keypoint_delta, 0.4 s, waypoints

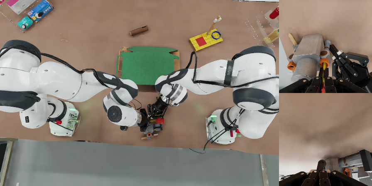R 70 1085 121, -55 59 -59, 74 0 -68, 0. L 61 989 97, 45 89 1, -1 0 100, 6. Camera 1114, 1 96 26, 100 -1 0

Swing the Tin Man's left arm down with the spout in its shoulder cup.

R502498493500499499501499499 L501500500498500495498500505
